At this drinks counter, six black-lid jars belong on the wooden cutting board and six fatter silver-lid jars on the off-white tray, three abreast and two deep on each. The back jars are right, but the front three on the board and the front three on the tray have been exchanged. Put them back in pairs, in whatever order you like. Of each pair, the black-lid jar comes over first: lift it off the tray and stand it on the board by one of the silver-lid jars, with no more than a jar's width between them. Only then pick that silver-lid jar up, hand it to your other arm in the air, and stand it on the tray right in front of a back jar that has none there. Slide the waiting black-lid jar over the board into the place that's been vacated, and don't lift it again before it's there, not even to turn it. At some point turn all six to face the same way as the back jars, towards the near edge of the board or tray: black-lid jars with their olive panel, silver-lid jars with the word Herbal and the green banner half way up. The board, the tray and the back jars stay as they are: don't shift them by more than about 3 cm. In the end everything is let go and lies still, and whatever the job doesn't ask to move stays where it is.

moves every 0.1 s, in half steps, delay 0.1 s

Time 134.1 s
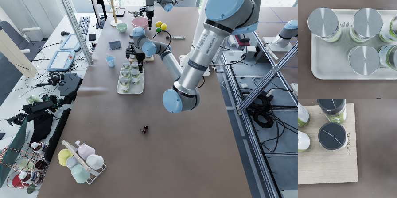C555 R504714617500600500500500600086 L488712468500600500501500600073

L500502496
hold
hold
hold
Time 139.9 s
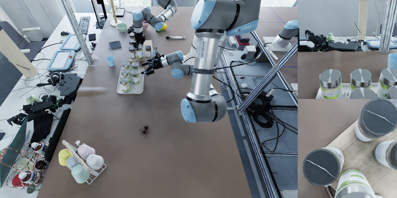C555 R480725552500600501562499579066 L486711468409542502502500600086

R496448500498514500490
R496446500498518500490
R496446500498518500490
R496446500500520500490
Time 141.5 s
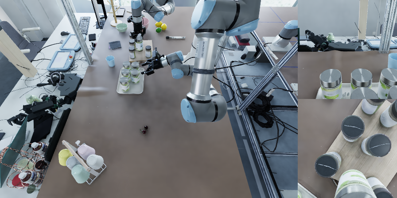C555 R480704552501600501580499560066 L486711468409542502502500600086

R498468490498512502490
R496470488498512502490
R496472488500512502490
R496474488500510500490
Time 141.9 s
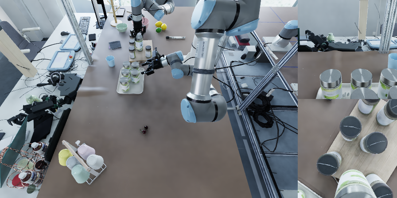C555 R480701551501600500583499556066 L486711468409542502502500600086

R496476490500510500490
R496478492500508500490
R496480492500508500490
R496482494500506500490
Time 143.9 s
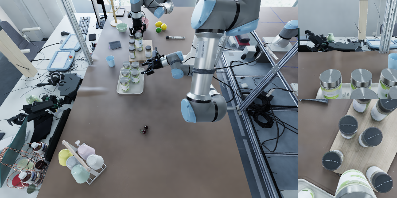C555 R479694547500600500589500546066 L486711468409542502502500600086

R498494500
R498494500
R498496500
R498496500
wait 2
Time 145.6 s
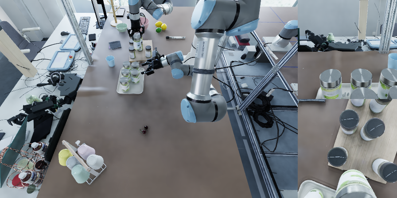C555 R476694539500600500594500533066 L486711468409542502502500600086

R468528365500566500490
R470528355500572500490
R472526347500578500490
R477522341500582500490
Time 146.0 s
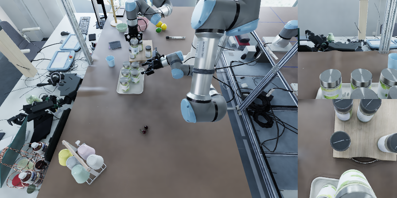C555 R472697524500600500600500506066 L486711468409542502502500600086

R481520337500584498490
R489516336500586498490
R495512338500586498490
R502508344500584500490
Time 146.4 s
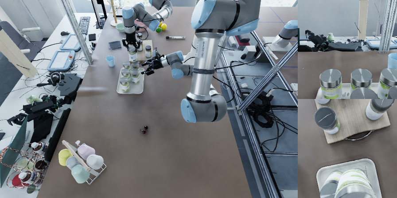C555 R469699505500600500596500472066 L486711468409542502502500600086

R508504352500582500490
R512502359500580500490
R517498369500576500490
R519496381500572500490
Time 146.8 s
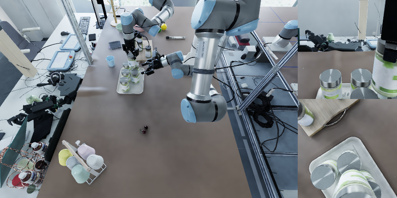C555 R469700487500600500580500440066 L486711468409542502502500600086

R522494395500564500490
R522494409500556500490
R521494423500548500490
R520496439500538500490
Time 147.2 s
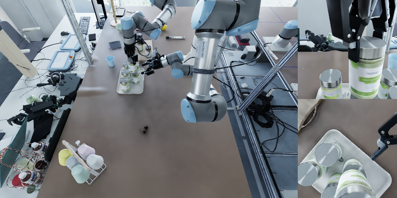C555 R471699474500600500561500421066 L486711468409542502502500600086

R516498455500528500490
R513500471500518500490
R509500482500510500490
R508502490
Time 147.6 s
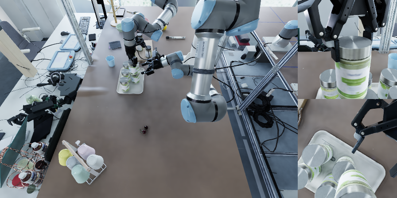C555 R472698468500600500549500413066 L486711468409542502502500600086

R506502494
R506502496
R504502496
R504502498
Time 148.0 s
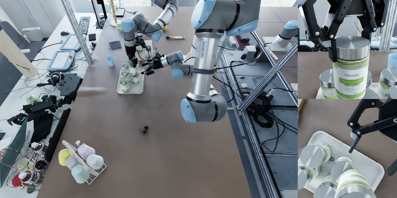C555 R472698468500600500548500412066 L486711468409542502502500600086

R504502498
hold
hold
hold
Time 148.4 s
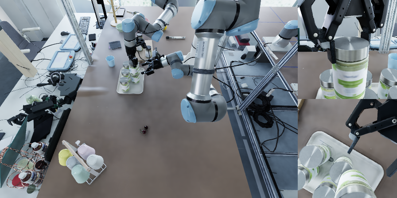C555 R473698467500600500548500412066 L486711468409542502502500600086

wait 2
L488498500
L476500499
L464500499
L454498500
L458498500
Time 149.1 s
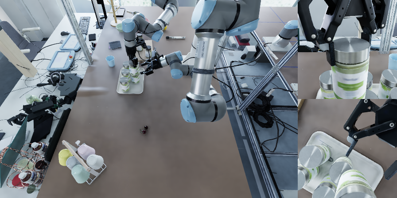C555 R473698467500600500548500412066 L484711468409542502502500600086

L456498500
L456498500
L452500500
L450500500
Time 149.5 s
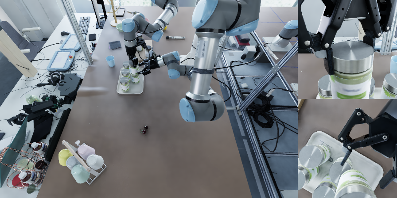C555 R473698467500600500548500412066 L479711468409542502502500600086

L456500502
L464498501
L470498501
L476498501
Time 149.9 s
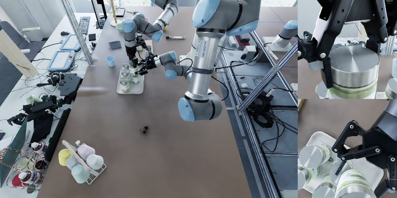C555 R473698467500600500548500412066 L473711468409542502502500600086

L482500501
L488500500500500500460
L492500500500500500460
L496498500500500500460
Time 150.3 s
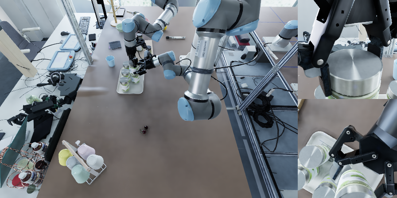C555 R473698467500600500548500412066 L471711468409542502502500600086

L498498500
L500498500500500500460
L500498500500500500460
R500500498500500498515 L500498500500500500460
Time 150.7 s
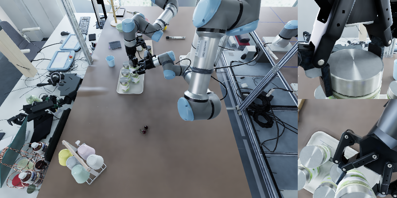C555 R473698467500600500548500412066 L471711468409542502502500600066

R500500498500500498515 L500498500500500500460
R500500498500500498515
R500498500500500500515
R500498500500500500512
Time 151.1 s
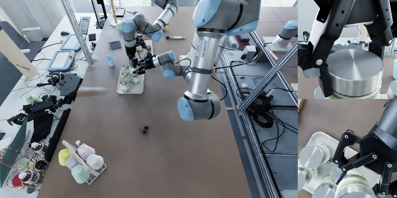C555 R473699467500600500548500412074 L471711468410543502502500600066

hold
hold
hold
hold
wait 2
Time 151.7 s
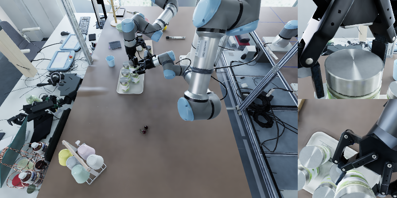C555 R473698467500600500548500412080 L471711468409542502502500600066

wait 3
R500490500
R500478500
R500468500
R500458500
R502450498
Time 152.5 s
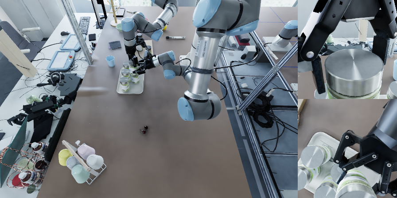C555 R473696468500600500548500412080 L471711468409542502502500600066

R506454506500484500500
R513458513500468500500
R513470513500468500500
R515480521500460500500 L502502488
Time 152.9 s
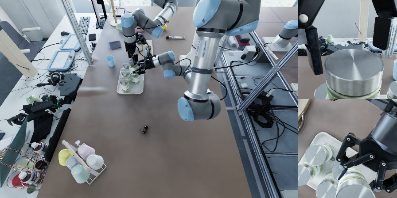C555 R473691468500600500551500414080 L471711468409542502502500600066

R517482523500456500500 L501504476
R517484523500458500500 L501504470
R517484525500456500460 L499504464
R517484525500454500460 L498504460
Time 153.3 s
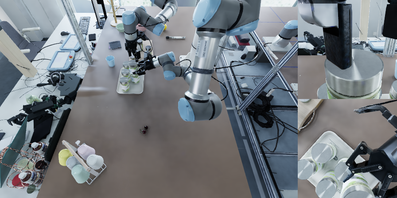C555 R475688470500600500565500424080 L471711466410543502502500600066

R517486523500458500460 L498502462
R517484525500454500490 L498502460
R519484527500452500470 L498502458
R517484525500456500485 L498502462
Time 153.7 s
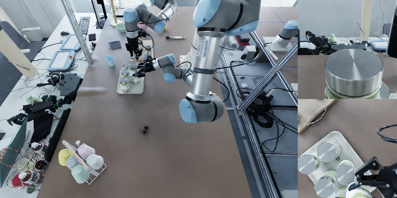C555 R477686473500600500578500437052 L471712462410543502502500600066

R517484525500454500500 L498502460
R517484525500452500500 L498502458
R517486523500456500500 L498502462
R517486523500456500500 L499514472
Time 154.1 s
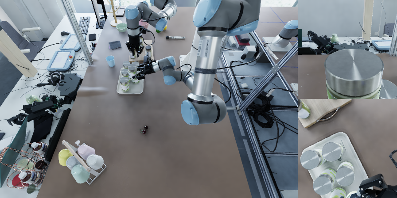C555 R479684476500600500590500456036 L471713456410543502502500600066

R517486523500458500500 L499524482
R515486523500458498500 L500536490
R513488519500466498500 L500534494
R513488519500466498500 L500538498
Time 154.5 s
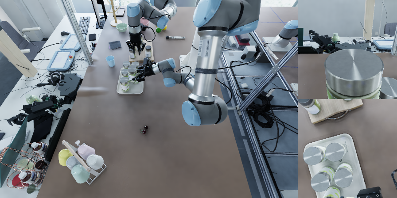C555 R481682479500600500596500472036 L471715453409542502502500600066

R513488519500466500500 L502540502
R515488521500464500500 L502544502
R513490517502468500500 L502538504
R513488519502466500500 L502540504
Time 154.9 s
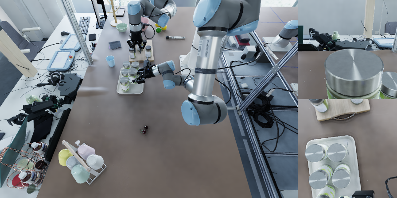C555 R482680480500600500599500485036 L471719453410543502502500600066

R513488519502464500500 L500540504
R515488519500462500500 L500544504
R513490517500468500500 L500538502
R513490519500466500500 L500540502
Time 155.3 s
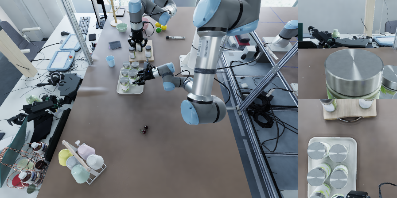C555 R484678483500600500600500501036 L471725453410543502502500600066

R513488519500466500500 L502542502
R515488521500462500500 L502544504
R513490517500468500500 L502538504
R513488517500466500500 L502540504
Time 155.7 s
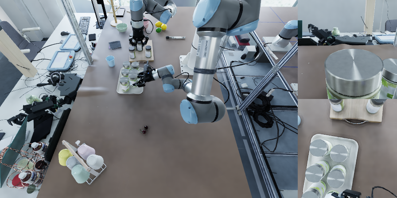C555 R486677485500600500599500516036 L470730453410543502502500600066

R513488519500466500500 L502540504
R513488519500464500500 L502544504
R513490517500468500500 L500538502
R513488519500466500500 L500540502
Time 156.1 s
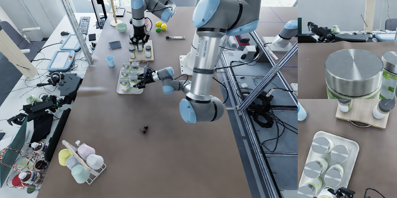C555 R487675487500600500596500530036 L471735453410543502502500600066

R513488519500466500500 L500540502
R515486521500462500500 L502544504
R513490517500468498500 L502538504
R515486521500460498500 L502534504
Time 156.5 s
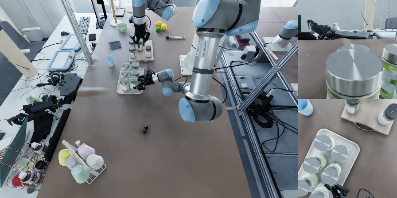C555 R489673489500600500590500543036 L470740453410543502502500600066

R517484525500454500500 L502528504
R515486521500460500500 L502520504
R517484525500454500500 L502514504
R519482527502450500500 L500510504
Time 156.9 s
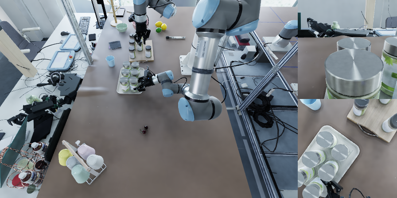C555 R491671492500600500582500558036 L471743453410543502502500600066

R517486523502458500500 L500508502
R519484525502454500500 L500504502502500500514
R519482527500450500500 L502504502502500500513
R515486521500458500500 L502502504500500500513
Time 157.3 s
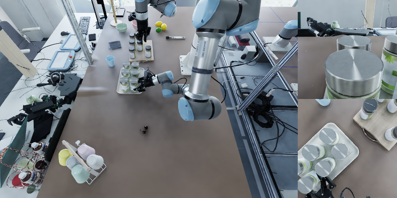C555 R493669495500600500569500572036 L470744453409542502502500600066

R517484525500454500500 L502502504500500500513
R519482527500450500500 L502502504500500500513
R517486521500460500500
R515486521500462500500 L502488502
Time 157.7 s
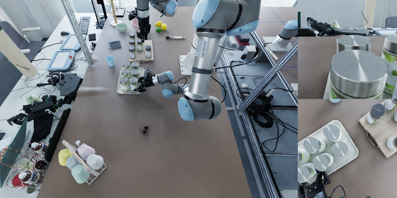C555 R495667497500600500554500584036 L471745453409542502502500600079

R513488517500466498500 L500476502
R513490517500468498500 L500464502
R513490517500468498500 L500456500
R511492514500474500500 L498462498
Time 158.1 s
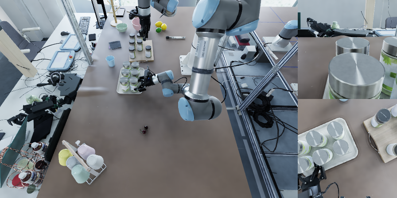C555 R496665500500600500540500591036 L471743454409542502502500600079

R509492514500476500500 L498458498
R508492512500478500500 L498458498
R508494512500478500500 L498454498
R508494512500478500500 L498452498
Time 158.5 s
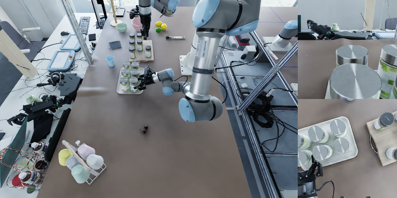C555 R498664501500600500530500595036 L471738454409542502502500600079

R508494512500480500500 L498450496
R506494512500480500500 L498452496
R506494512500482500500 L498456496
R506494510500484500500 L498460498
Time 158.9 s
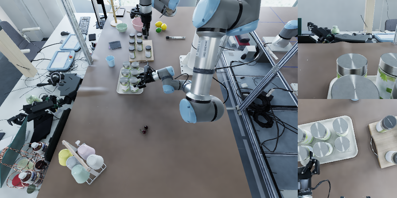C555 R499663502500600500522500598036 L471732454409542502502500600079

R506496510500486500500 L498464498
R506496508500486500500 L498466498
R504498508502488500500 L498470498
R504498506502488500500 L500472498
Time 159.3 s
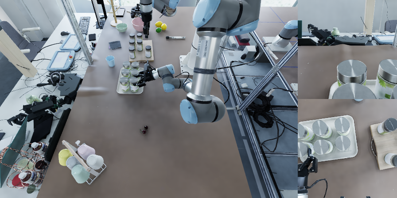C555 R499662503500600500516500599036 L471728454409542502502500600079

R504498506502490500500 L500474498
R504498506500490500500 L500476498
R504498504500492500500 L498478498
R504498504500492500500 L498480498
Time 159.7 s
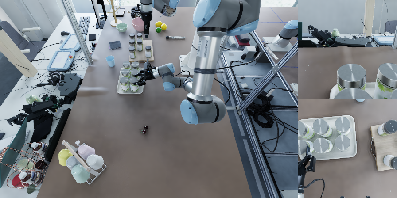C555 R500662504500600500511500599036 L471725454409542502502500600079

R504500504500494500500 L498482498
R504500504 L498484496
R504500504500494498500 L498486496
L498486496
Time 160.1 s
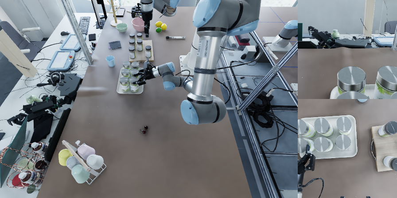C555 R500662505500600500509500600036 L471723454409542502502500600079

L498488498
R502500502500496500500 L498488498
L498488498
R502500502500496500500 L498488498
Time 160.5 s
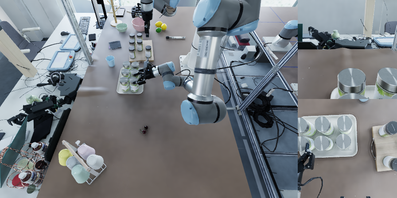C555 R500661505500600500507500600036 L471722454409542502502500600079

L498488498
R502500502 L498490498
R502500502500496500500 L500490498
L500490498
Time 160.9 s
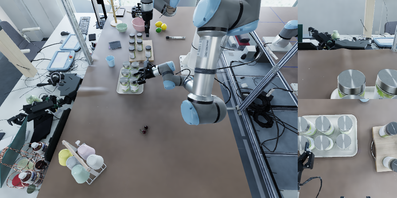C555 R500661505500600500505500600036 L471721454409542502502500600079

R502498502 L500488498
R502498502500496500500 L498490498
L498492498
L498494496
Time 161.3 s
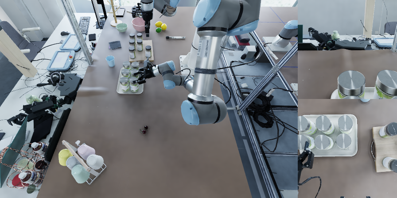C555 R501661506500600500503500600036 L471720454409542502502500600079

L498496496
L498496496
L498496498
hold
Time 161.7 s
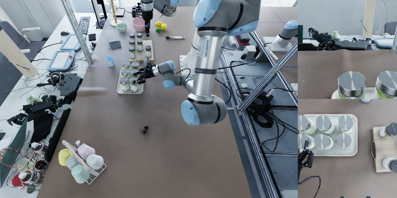C555 R501661506500600500503500600036 L471720453409542502502500600079

hold
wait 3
R498514502
R494554512502498506500
R493612528505496516500
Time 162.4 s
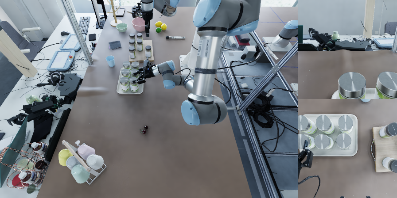C555 R501662506500600500503500600036 L471719453409542502502500600079

R494676548507492526500
R501734570509488536500
R502696560507490530500
R515720577507488536500
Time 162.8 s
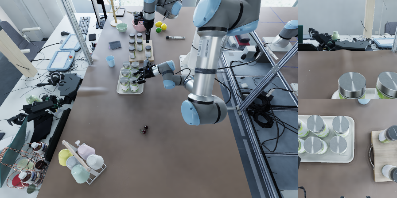C555 R500676510493600502501498600036 L471719453409542502502500600079

R532732597504488542500
R529686581503490536500
R546696602500490542500
R563688620498490546500
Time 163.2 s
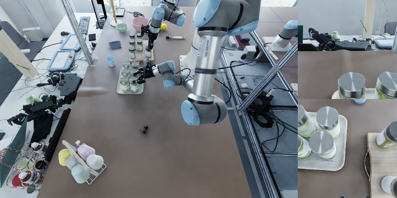C555 R502706521476597505496494600036 L471719453409542502502500600079

R578684641494490550500
R590662656490490554500
R593628658486490553500
R588588649486492547500
